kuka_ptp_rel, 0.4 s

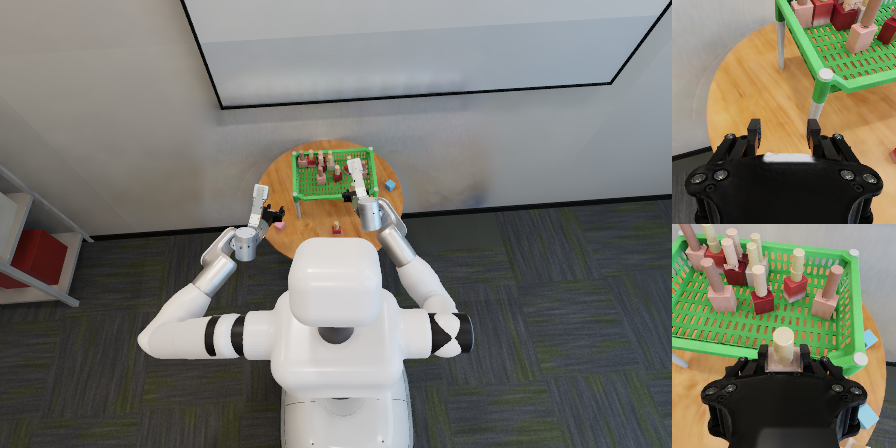R joints 31 10 -34 -101 61 60 -54, 550 -58 204, 75 14 -65, 20 -98 2, 29. L joints -11 53 28 -116 -63 34 27, 497 212 185, 80 -19 -56, -23 -97 0, 38. Camera -194 -13 1340, 48 1 -88, -1 -100 -2

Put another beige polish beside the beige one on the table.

R: PTP_REL {A1 -6.14, A2 -3.66, A3 -0.75, A4 -4.72, A5 2.84, A6 -8.80, A7 -20.66}
R: GRIP(0.0)
L: GRIP(37.2)
